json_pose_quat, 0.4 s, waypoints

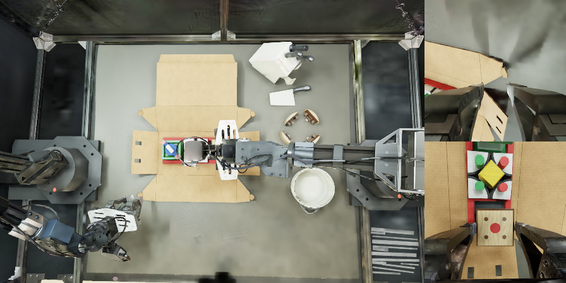R 67 4 70, 13 24 -96, 99 4 14, 56. L -84 250 54, 37 -31 -87, -2 94 -35, 27. Camera 4 4 860, 10 3 -99, 2 -100 -3
{"right": {"position": [0.067, 0.004, 0.070], "rotation": [0.036, -0.679, -0.721, -0.134], "gripper": 0.056}, "left": {"position": [-0.084, 0.250, 0.054], "rotation": [0.183, -0.044, 0.967, -0.171], "gripper": 0.027}}

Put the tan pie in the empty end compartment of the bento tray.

{"right": {"position": [0.067, 0.005, 0.062], "rotation": [0.034, -0.678, -0.722, -0.133], "gripper": 0.044}, "left": {"rotation": [0.183, -0.043, 0.967, -0.170], "gripper": 0.028}}
